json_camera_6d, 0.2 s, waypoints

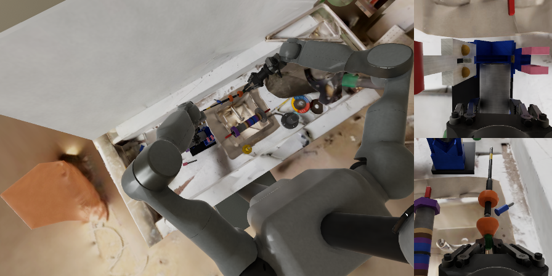R 211 -265 1023, -54 44 72, -48 -86 16, 13. L -62 11 975, 6 33 94, 48 82 -32, 48. Camera 1069, 0 -18 -98
{"right": {"position": [0.211, -0.265, 1.023], "rotation": [-0.690, 0.261, -0.676, -0.483, -0.861, 0.161], "gripper": 0.013}, "left": {"position": [-0.062, 0.011, 0.975], "rotation": [0.876, -0.470, 0.108, 0.478, 0.818, -0.321], "gripper": 0.048}}

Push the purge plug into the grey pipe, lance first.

{"right": {"position": [0.241, -0.167, 1.005], "rotation": [-0.669, 0.258, -0.697, -0.493, -0.856, 0.156], "gripper": 0.000}, "left": {"position": [-0.062, 0.011, 0.975], "rotation": [0.880, -0.464, 0.101, 0.470, 0.821, -0.324], "gripper": 0.037}}
